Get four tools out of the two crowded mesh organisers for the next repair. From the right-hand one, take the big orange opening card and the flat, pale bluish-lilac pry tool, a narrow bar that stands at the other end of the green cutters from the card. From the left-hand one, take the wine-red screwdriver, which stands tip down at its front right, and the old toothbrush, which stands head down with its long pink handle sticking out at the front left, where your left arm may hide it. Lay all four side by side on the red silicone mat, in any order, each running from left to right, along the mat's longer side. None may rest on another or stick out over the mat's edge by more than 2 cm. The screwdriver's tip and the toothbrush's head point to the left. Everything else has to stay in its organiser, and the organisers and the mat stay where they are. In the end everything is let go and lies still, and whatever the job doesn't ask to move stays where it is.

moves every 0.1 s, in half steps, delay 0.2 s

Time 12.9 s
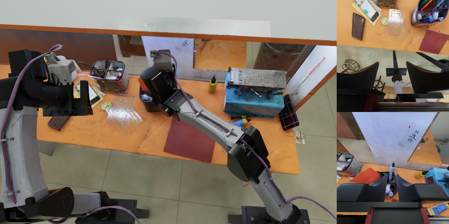C562 R479661377503533594600494499028 L411636324504590544600497497087

R485512522493494514500
R486510518496496509500
R489510515497498507500
R492510516
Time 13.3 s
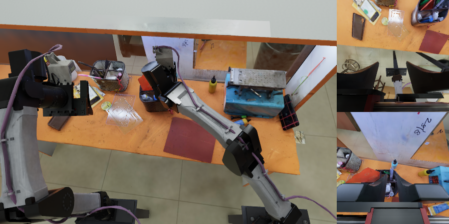C562 R478664379499541591600498502028 L411636324504590544600497497087

R496510517499500504500
R498508517499500504500
R497504515
R499498513
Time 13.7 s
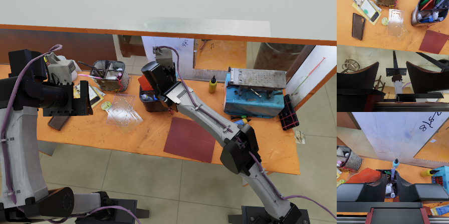C562 R477667380498543590600499503028 L411636324504590544600497497087

R496494509
R498494509
R498492509
R498494509
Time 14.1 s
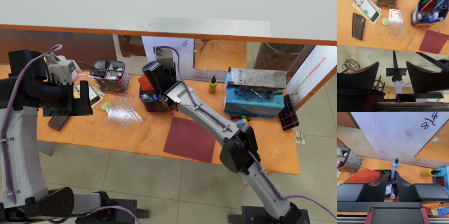C562 R477668381498543590600500503028 L411636324504590544600497497087

R499494506
R501498504
R500500502
hold
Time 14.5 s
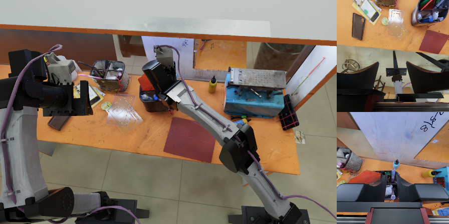C562 R477667382497542590600501502028 L411636324504590544600497497087

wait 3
R501518512498500500500
R503532520
R505534519
R504536518496500499500
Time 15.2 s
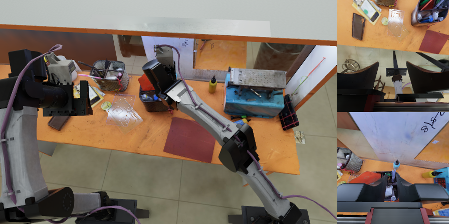C562 R477669383497543590600501502028 L411636324504590544600497497087

R500526516
R499520515
R501518512
R500514510499498502500
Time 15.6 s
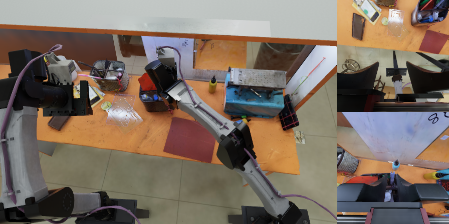C562 R478675386498545589600501502028 L411636324504590544600497497087

R500514508
R498512509
R498512511
R498514509
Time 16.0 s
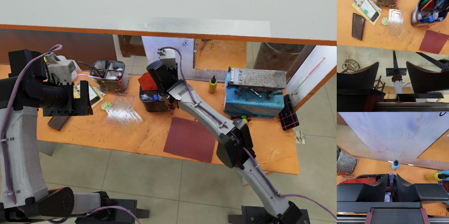C562 R478677387497545589600501502028 L411636324504590544600497497087

R497510507
R497502505
R497494505
R499494502
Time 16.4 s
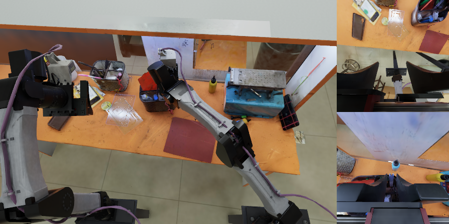C562 R478679388497546589600501502028 L411636324504590544600497497087

R500496502
hold
hold
hold
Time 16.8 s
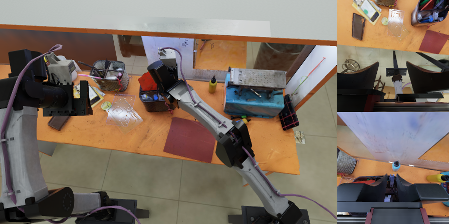C562 R478679389497545589600502503028 L411636324504590544600497497087

hold
hold
hold
R501504498498500499472
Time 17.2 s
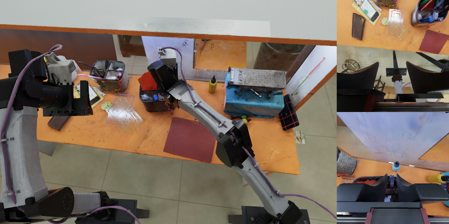C562 R478678389497545589600503502028 L411636324504590544600497497087

R501502498498500499472
R500502498498500499488
R500500500500500498489
R498498500500500500489
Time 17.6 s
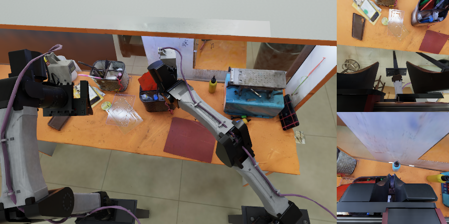C562 R478679389497546589600502503012 L411636324504590544600497497087

R498500500500500500489
hold
hold
hold
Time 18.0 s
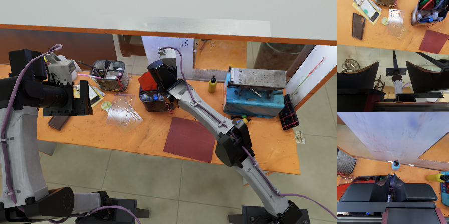C562 R478679389497546589600502502012 L411636324504590544600497497087

hold
hold
R500486498504500501490
R499474496506500501490
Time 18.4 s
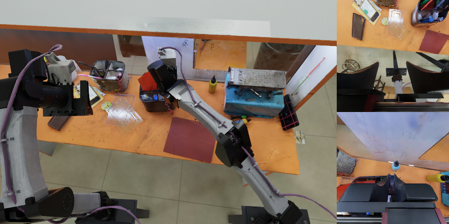C562 R478679389497546589600502502013 L411636324504590544600497497087

R500458490510500500490
R504438483514500499490
R509414475520502499490
R509392469526502498490
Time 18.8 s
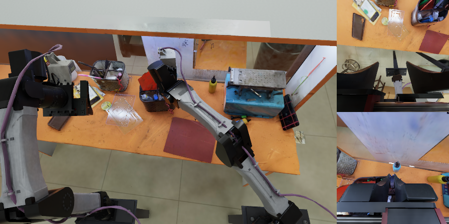C562 R478678389496543590600503503013 L411636324504590544600497497087

R507374461533502499490
R506370455534502498490
R509382453532502497490
R512396454530502495490
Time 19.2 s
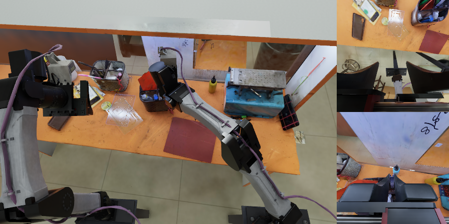C562 R478666387495529596600505503013 L411636324504590544600497497087

R514410456529504493490
R516414455529504493490
R515418451527504492490
R515418451527502492490
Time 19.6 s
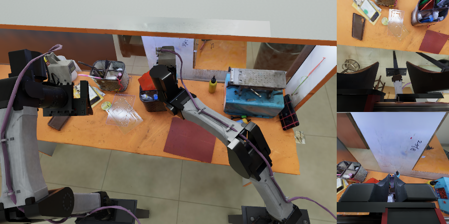C562 R477655384495512599600505504013 L411636324504590544600497497087

R515434459519502493490
R513452468509502494490
R512464474503502495490
R511468477
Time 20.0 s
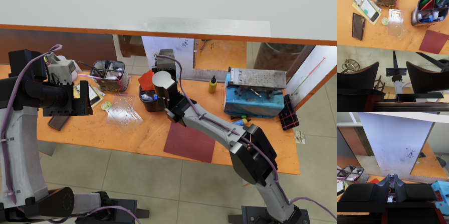C562 R478648381496502600600502504013 L411636324504590544600497497087

R509468477
R509468477
R506468480
R503474487
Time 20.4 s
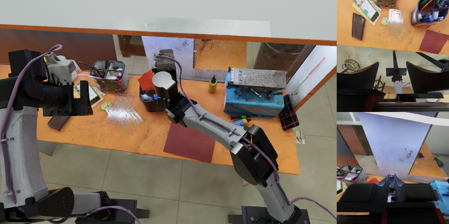C562 R479647379497502600600501503013 L411636324504590544600497497087

R501490494
R500504500
R500512500
R499508502
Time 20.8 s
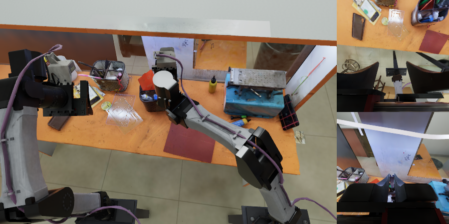C562 R479643378497500600600502503013 L411636324504590544600497497087

R498508500
R498504500
R499504502
R499504502
